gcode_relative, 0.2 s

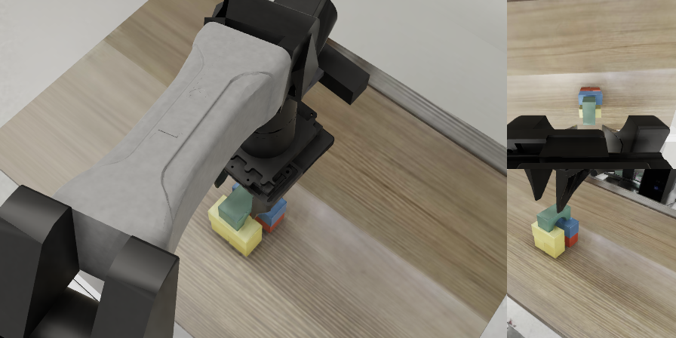R 247 79 115, 6 2 -100, -4 -100 -2, 50. Camera 49 -107 750, 33 28 -90, 64 -77 0

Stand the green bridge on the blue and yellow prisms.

G91 G1 X-29.0 Y-1.0 Z7.8 A-0.4 B-1.4 C-0.1 S50.6
